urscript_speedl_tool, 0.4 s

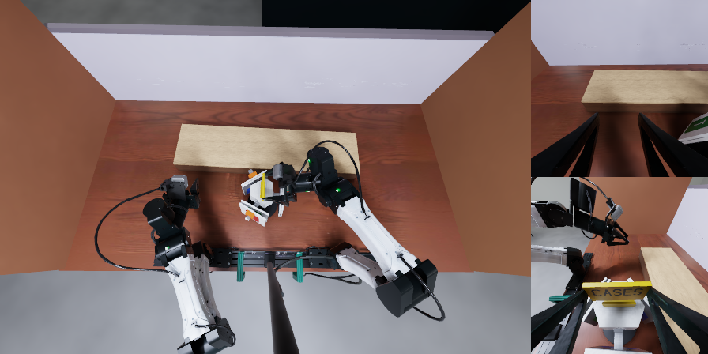R 14 628 195, -94 34 1, 1 1 100, 79. L -256 688 229, 4 37 93, 100 0 -5, 49. Camera 896, 1 94 34, 100 -1 0

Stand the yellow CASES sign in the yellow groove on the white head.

speedl(in_tool([-0.001, 0.000, 0.002, 0.00, 0.00, 0.00]), a=5) # right
rq_move(89) # right
speedl(in_tool([0.000, 0.000, 0.000, 0.00, 0.00, 0.00]), a=5) # left
rq_move(127) # left
